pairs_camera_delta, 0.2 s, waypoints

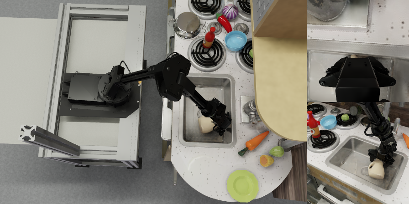R 236 68 1018, 25 12 96, 3 99 -13, 44. Camera 1019, 0 -27 -96

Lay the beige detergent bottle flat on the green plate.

position x=-3 y=-7 z=-34 rotation rx=-0.1 ry=+0.0 rz=-0.3 grip=-6
